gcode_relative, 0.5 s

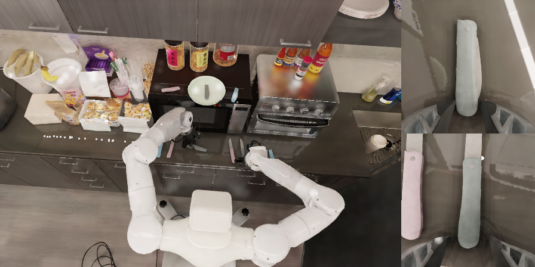R 448 -190 16, 32 5 -95, 15 -99 -1, 37. L 518 104 12, -6 -25 -97, -96 27 -1, 23. Camera -84 34 1216, 50 3 -87, 10 -100 2

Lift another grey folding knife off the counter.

T1 G91 G1 X-7.1 Y6.5 Z35.1 A11.8 B-9.6 C2.9 S35.7
T2 G91 G1 X0.8 Y-0.7 Z1.1 A0.0 B0.1 C-0.1 S0.0
